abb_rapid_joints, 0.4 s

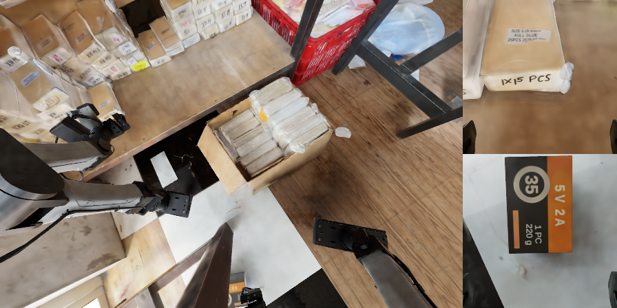R joints 139 118 61 -16 9 28, -281 -39 165, -11 31 -94, 94 34 0, 98. L joints 53 89 25 32 14 8, 259 597 276, 69 51 -52, 60 -80 1, 98. Camera 68 25 777, 25 13 -96, 17 -98 -9
T_ROB_R: MoveAbsJ [139.0,117.6,60.8,-16.3,9.1,27.9], vmax, fine, tool0;
T_ROB_R: g_MoveTo 98.2;
T_ROB_L: MoveAbsJ [53.2,89.0,25.0,31.7,14.3,8.3], vmax, fine, tool0;
T_ROB_L: g_MoveTo 98.2;

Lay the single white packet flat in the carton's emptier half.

T_ROB_R: MoveAbsJ [138.2,121.4,63.1,-14.6,8.6,26.1], vmax, fine, tool0;
T_ROB_L: MoveAbsJ [53.2,89.0,25.0,31.5,14.3,8.3], vmax, fine, tool0;
